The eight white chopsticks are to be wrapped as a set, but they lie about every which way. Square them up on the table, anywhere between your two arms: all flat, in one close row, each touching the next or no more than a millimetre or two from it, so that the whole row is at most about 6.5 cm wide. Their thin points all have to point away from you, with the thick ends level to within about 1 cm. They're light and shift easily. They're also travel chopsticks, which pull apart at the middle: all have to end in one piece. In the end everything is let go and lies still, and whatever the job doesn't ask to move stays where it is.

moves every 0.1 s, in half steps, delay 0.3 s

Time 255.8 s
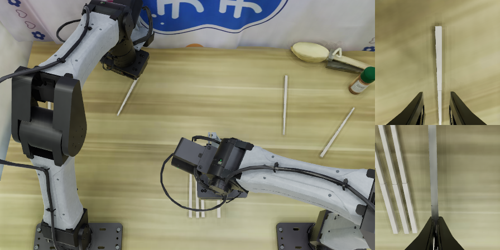C571 R515705280500600498600500500005 L459704354501600504592500460027

hold
R488516502 L502518499496498499500
R478532503498498499495 L504536501493498498500
R473548502 L506552498489498499500
R475560501496496493495 L505556496489498499500
R485554498495498491495 L506550498491498499500
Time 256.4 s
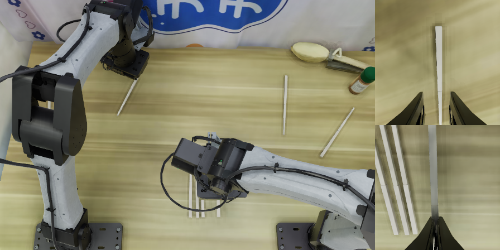C571 R514705281499600499600501500005 L459706354501600503592500460027

R495550497495498489495 L506544498493498498500
R498526499496500495495 L506526498
R494508500498500501495 L506516500
R496502499500500500514 L506516500499498496473
R496502499500500500507 L506516500497498497473
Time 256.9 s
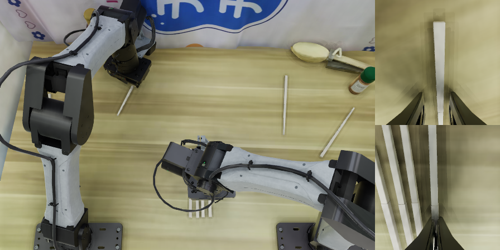C571 R510714281501600498600499502005 L459714353499600496592499460027

R496502501 L507516496497498497492
R496502501 L508516493
R496502501 L508516493
R496502501 L506516494
R496502501 L506516492
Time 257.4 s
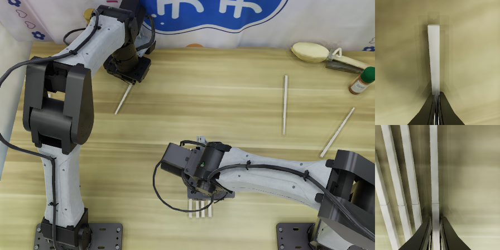C571 R510714281501600498600499502012 L459714354499600496592500460005

R492486502502500506500 L508492500503498495496
R487472506503500511500 L509470503508498493496
R489452505505500515500 L509450503512500492496
R490436503508500519500 L509432501515500493496
R503434524507502517500 L509416489515516493496
R512438546506502513500 L508400479518534497496
R527448588507504508508 L513400460518566499496
R532452620508502506508 L514408443515592502496
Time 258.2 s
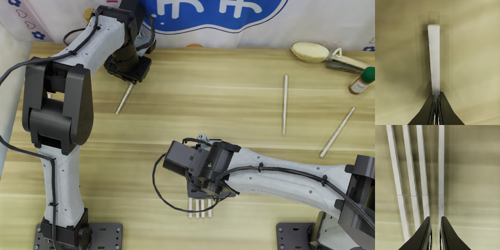C571 R509708282494600501600506502012 L460714354501600498592498460005

R548458636509500503508 L527426429514614504496
R559468639508496500500 L533436423512628505496
R576484634505494494506 L539446417512634505496
R588492630504494493500 L545452415512636505496
R601494620502492493500 L553456406512636505496
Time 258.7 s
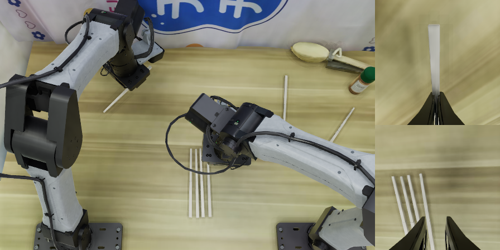C571 R517700302491599506599510493022 L461703345502600502567500426005

R608492614502492493500 L559460405513636502496
R619498604500492494500 L562464395513636502496
R623506596500492492500 L562466389513634502496
R616514580498492492500 L561470379513634500496
R606522566496490495500 L558474374515632500496
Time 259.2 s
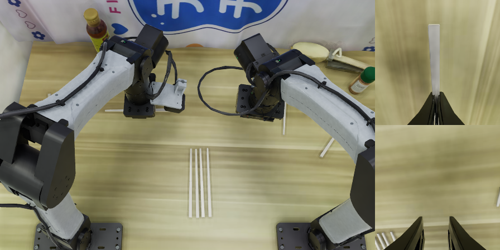C571 R538699327495600507599506486027 L472701326502600500490500400005

R577524546495490497500 L548484368512630498496
R552526532493490498500 L540492364510628499496
R525514522496490499500 L528502379509614501496
R509506516500492500500 L522510393509602501496
R504498513502494501500 L512512429507574502496
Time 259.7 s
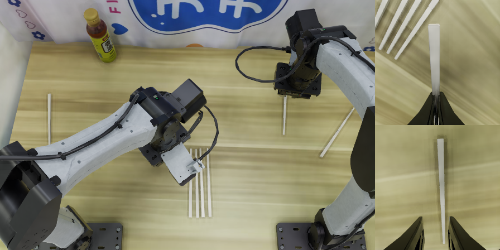C571 R560703341499600504599502484027 L485701299502600499418501443005

R503496511 L505512455505554503496
R503496511 L500502481506532500496
R503496511 L495496491506520500496
R503496511 L493494498506512500496
R502498508 L494492500506508498496
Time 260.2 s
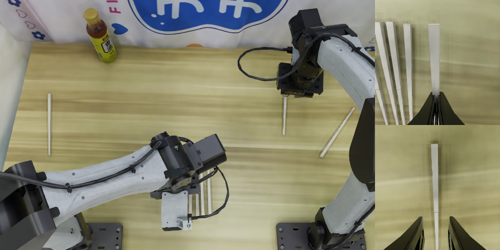C571 R561705341499600503599501488027 L490705281500600498400500492005

L495492497506506498496
L493492498504506501496
L498488499506506498496
L498488501503504497496
L498490501
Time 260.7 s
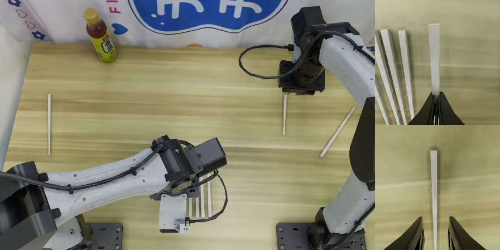C571 R562705343499600504599501489027 L490706281499600499400499497005

L498496501
hold
hold
hold
hold
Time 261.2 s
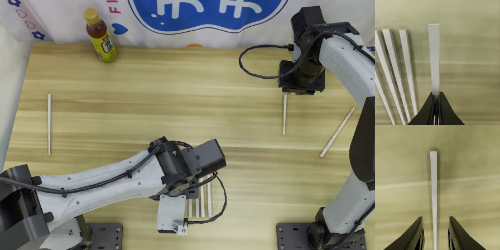C571 R562705343499600504599501489027 L490705281501600501400501499005

L510516505
L521534508501502502496
L526550511
L523562508498504507496
L513558502497504509496
L503552497495504512496
L501530498496502507496
L506510500500502500496
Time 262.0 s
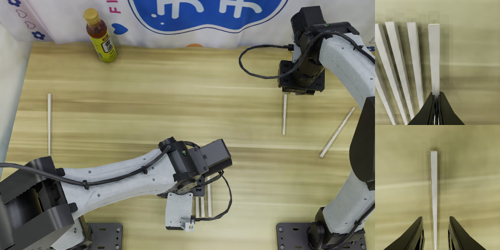C571 R562705343499600504599501489027 L494711283501600501400501500005

L506504500500502500514
L506504498500502500507
L506504498
L506504500
L506504498
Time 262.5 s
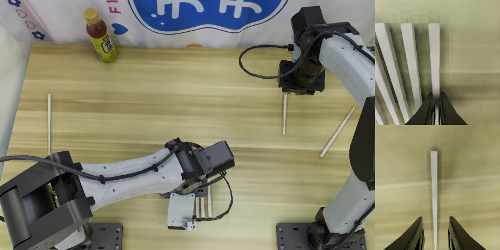C571 R562705343499600504599501489027 L494714283499600500400499501011

L506504498
L506504500
L509490503502500493500
L514474506505500488500
L512454505505500484500
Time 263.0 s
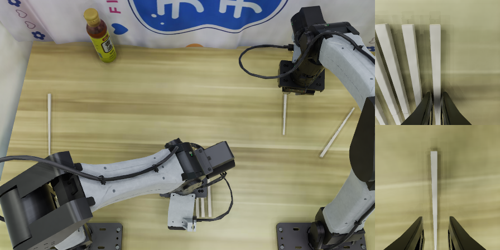C571 R562705343499600504599501489027 L494714283499600501400499501012

L509438503509500481500
L506442500505498488540
L501454498499498498540
L511468501495496504540
L520474504495494506540
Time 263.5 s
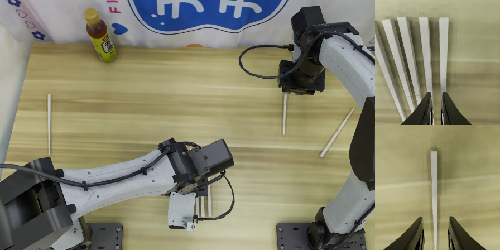C571 R562705343499600504599501489027 L496709284506600504400506502023

L520490504494494506534
L515504502494494508515
L510502499495494504500
L510498499496494501500
L508494500
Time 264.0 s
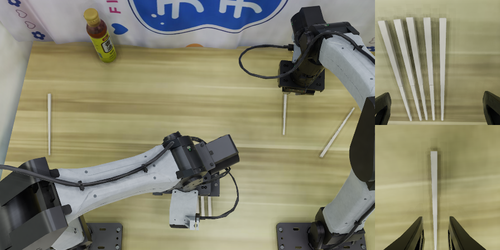C571 R562705343499600504599501489027 L496705284502600502400502502095

L508494500
L508494498
L508494500
L506496498
L503498497
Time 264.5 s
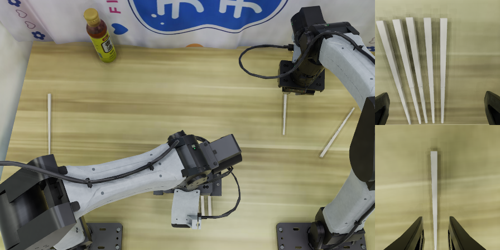C571 R562705343499600504599501489027 L497705284500600501400500501097

L503500497
hold
hold
hold
hold
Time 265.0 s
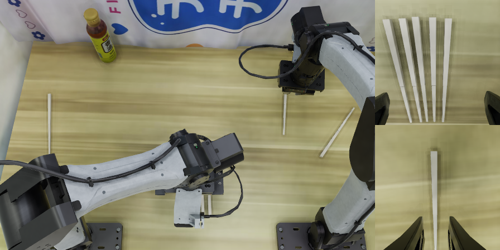C571 R562705343499600504599501489027 L498705284500600500400500499097

L509516503
L517534507
L522550510
L519554509499502502500
L509550503498502507500
L500544500496502507500
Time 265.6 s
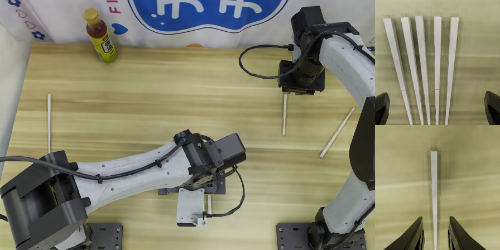C571 R562705343499600504599501489027 L500708284500600500400500499097

L502524499
L500516500
R498518501496500499500 L498512501501500502475
R497534503492502500500 L498508501502500499475
R497548503490502501500 L494508500501500502464
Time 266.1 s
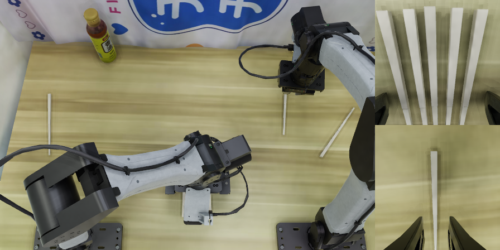C571 R562705343499600504599501489027 L502714285498600498400498499097

R495552504492502500500 L491510499501500504475
R496546501492502500500 L492508500501500502468
R498542494490502501500 L492506500502500501478
R499526496494502500500 L494504500502502501490
R498512499 L494500502
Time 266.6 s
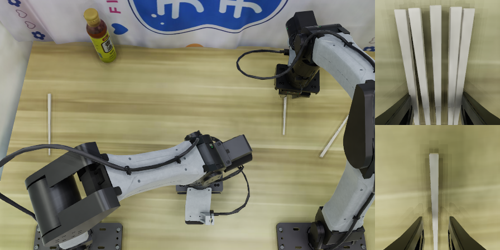C571 R562712343499600498599500488027 L503715285499600498400499499043

R499512498498502501472 L494502502502500499520
R499512496498502501472 L494502502502500499520
R498514494498502499493 L494502502502500499510
R498514494498502499495 L492502500
R500514494498502499495 L492502500
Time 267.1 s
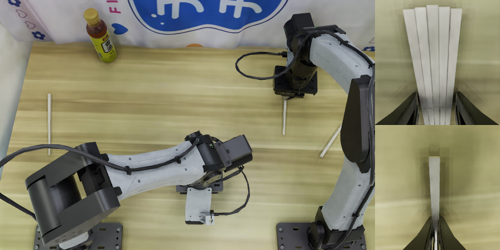C571 R561715343499600496599501488006 L503715285499600498400499499044

R500514494498502499495 L492502500
R500490500504500501495 L497486503505502496500
R498468507511500501495 L504470505506500492500
R499450504515500502495 L504452505509500487500
R499430502518500503495 L504436505510500484500
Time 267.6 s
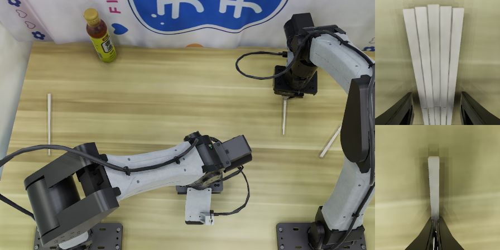C571 R561715344499600496599501487005 L503715285500600499400500499048

R495418491519482500495 L491434524508482485495
R490418480516462499495 L475440541505464490495
R480434462511430497495 L454454575501432491492
R471448452508402493495 L439458602501406491494
R460458445506380492495 L426466614500386492492
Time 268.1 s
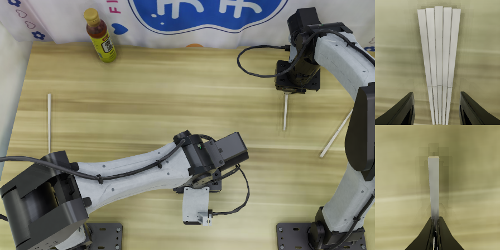C571 R561708345498600503599502490005 L503706286507600502400508496045

R457464442507366489495 L418468615500376492494
R452470439507360489495 L409470613500370492492
R449474436507356489495 L405470613501368491494
R444478433505356490495 L395472603501368491500
R440480428505356490495 L387476597501368491500
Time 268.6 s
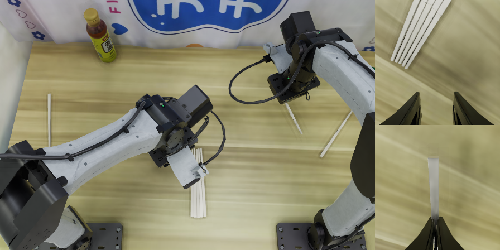C571 R555702338497600505587500549005 L487703305506600505423508436032

R434480422505356490495 L377478583501366491500
R433480416506358492495 L373480576501366491500
R430482406508358491495 L366482562500366494500
R432484400506360494495 L362482555500366494500
R433486391506360494495 L356486542500368494500
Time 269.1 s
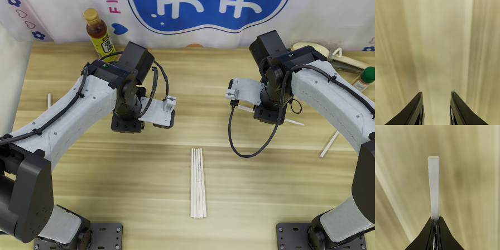C571 R541700325497600504516497599005 L463701323504600508501508400029

R438486385506362494495 L352488530500366494500
R443494375506362494495 L350494516500366494500
R450500371505364494495 L348498509500366494500
R463508384502378493495 L363508502498380494500
R471514398502392493495 L378514497496394495500
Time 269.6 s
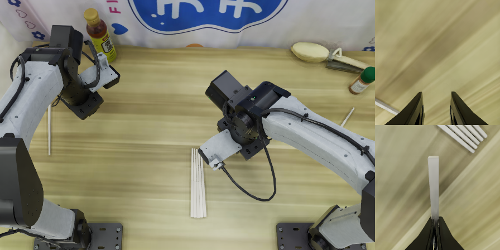C571 R523700305496600502432496573005 L433700330501600509578505437029

R484518427502420493495 L413518502497422497500
R491524450500442494495 L435518507498442499500
R503518476500466494495 L462508514501466502500
R510510486501480496495 L473500514503480503500
R512502492501488498495 L480492517503490503500
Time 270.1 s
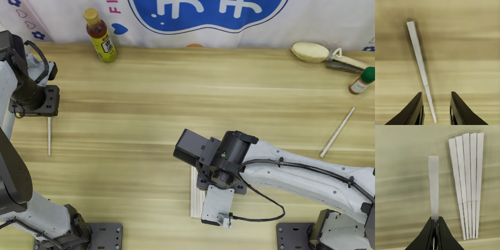C571 R514703284499600500401499512005 L410704327500600504600500502029

R510500493501490498495 L479492515503494503500
R510500493501492498495 L481492514503494503500
R510498493501494498495 L481494512503494503500
R508498493 L486494508
R505496496 L491498505
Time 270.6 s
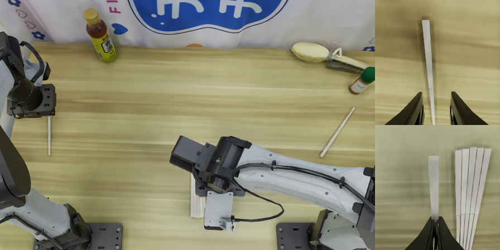C571 R513705282500600499400500503005 L408705328500600504599500511029

R504494499 L495498504
R502494499
R500494500
hold
hold
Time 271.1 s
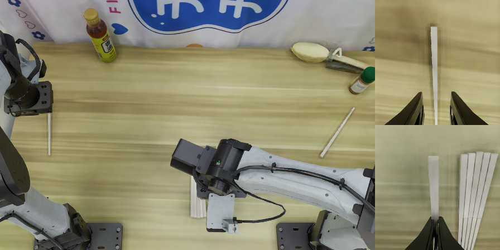C571 R514705281501600500400501500005 L406705329499600505599500513029

hold
R492516500499498498495 L498516501496500499500
R483530499499496498495 L498534501491500499500
R481548500498494494495 L498548499489500497500
R481560500495496491495 L499552496487500498500
R492560500495498489495 L500546494489500497500
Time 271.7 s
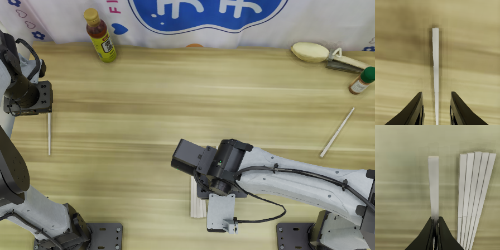C571 R514705281500600500400500500005 L406706329499600504599500514029

R498552499495498489495 L503542491489500497500
R498528499498498494495 L504524493493500498500
R496510501500500500495 L502512493
R494504502500500500514 L504512493496502499471
R496504501498500501507 L502512493496502499471
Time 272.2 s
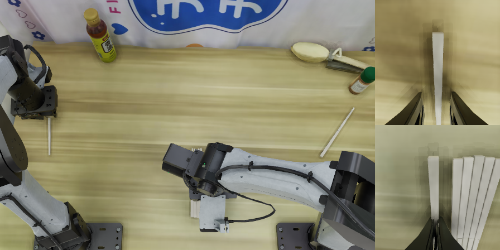C571 R511714282504600499400504497005 L405715329501600497599500514029

R496504501 L506512492495502497493
R494506502 L506512492
R494504502 L506512492
R496504501 L506512492
R496504501 L506512492
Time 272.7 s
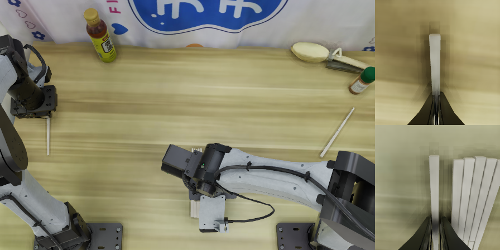C571 R511714282504600499400504497012 L405715330500600497599500514005

R490490503502500506500 L502490499504500501496
R485474505504500513500 L500468506511500503496
R489454503505500517500 L499448504514502504496
R492438502508500520500 L501430504519502507496
R508436514505518517500 L525418505521520506496
R524444524502536514500 L551420501516538505496
R539458545499568511508 L596436498510570505496
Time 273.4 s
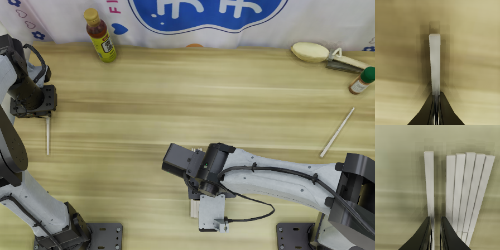C571 R509711282499600502400499497012 L405713330500600499599501514005

R550466562497594511508 L629450498508598506496
R563478569495614510508 L646462487504618507496
R569484569492622509500 L650468477504628507496
R576492565490628509506 L646474464502632506496
R577494562490630509500 L641478455502634506496
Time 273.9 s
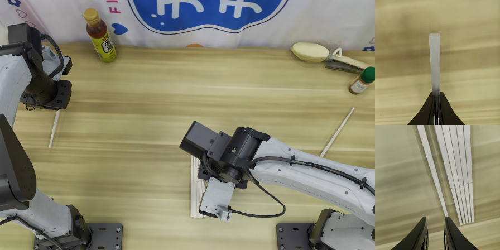C571 R515701291491599506405490529020 L419703332498600507598503479005

R580496555491632511500 L635480442502634506496
R582496550491632511500 L631482435504636505496
R584496543491632511500 L621482423504636505496
R587496538493632512500 L612482416504636505496
R589496531493632512500 L603482406504636505496
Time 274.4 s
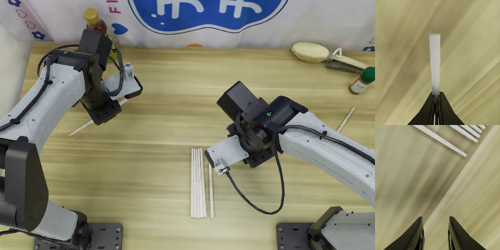C571 R530700306493599509457489590027 L450701326500600507548505413005

R590496527493634512500 L596484402506636505496
R590496521496634514500 L583486395505636503496
R591496516496634514500 L573486390505636503496
R593496509498632513500 L563492385503636503496
R594496505498632513500 L558496382501638504496
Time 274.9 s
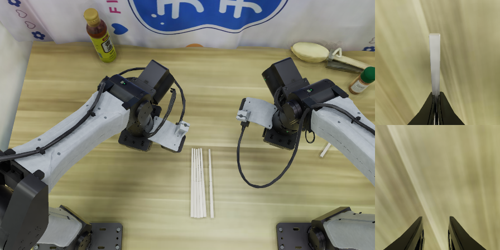C571 R549700315496599511539492592027 L474700310502600506463506407005

R593496497498632515500 L543506395500624506496
R592496493500632515500 L534514406500610506496
R588500488500632515500 L519520432497582505496
R587506484500632513500 L512524450497560505496
R579514484497622511500 L504518472497536505496
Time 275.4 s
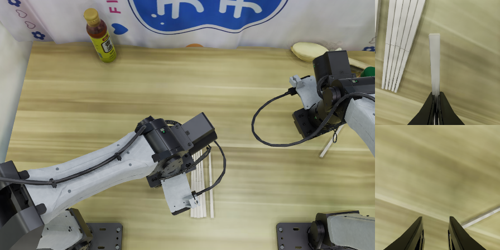C571 R570700317499599511595497531027 L488701289502600503406503466005

R569520487497608511500 L498510480497524503496
R550528493494582508500 L495502485498514501496
R534534494492560507500 L496500487498510501496
R515526495494536506500 L496500487498508501496
R507514496497522503500 L496500487498508499496
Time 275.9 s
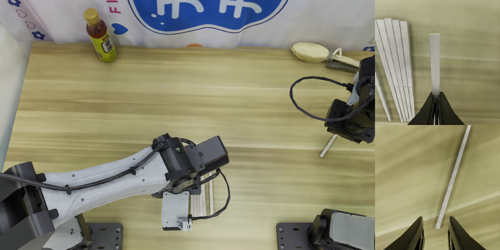C571 R587701316502600510590503456027 L491704283500600502400500495005

R503506495499512502500 L495500489498506499496
R503506495500510500500 L497498490
R503506495500508500500 L502494493
R503504497498506501500 L503494495
L501494498
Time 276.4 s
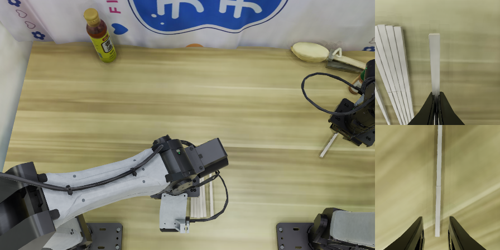C571 R589704315501600507581503441027 L490705282498600501400498498005

L501496498
hold
hold
hold
hold
